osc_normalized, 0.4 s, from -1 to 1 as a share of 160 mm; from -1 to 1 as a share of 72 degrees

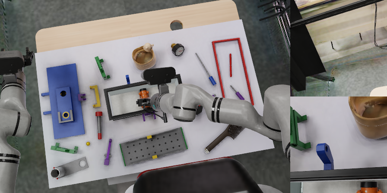R 312 5 27, 24 26 -94, 3 -97 -26, 24. L 506 381 172, 78 18 -60, 1 -96 -29, 64. Camera 155 35 984, 18 -3 -98, -17 -98 0

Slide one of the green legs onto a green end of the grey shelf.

[0.000, 0.000, 0.000, 0.000, 0.000, 0.000, -0.20, -0.639, -0.189, -0.086, -0.345, 0.220, 0.244, -0.88]
